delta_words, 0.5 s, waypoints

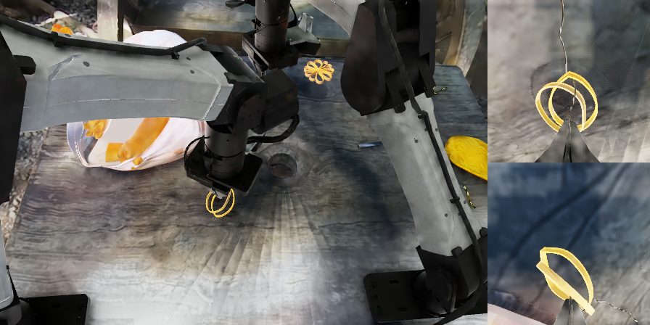R 67 512 503, 4 100 -9, 48 -10 -87, 0. L -18 522 257, -5 100 -4, 91 3 -41, 0. Camera 566, 3 86 51, 100 -4 0

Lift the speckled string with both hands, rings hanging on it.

R up 44 near 4 tipaway 4 ccw 5 tipleft 2 close 1 L right 5 up 28 away 9 tipaway 2 cw 3 tipright 3 close 1
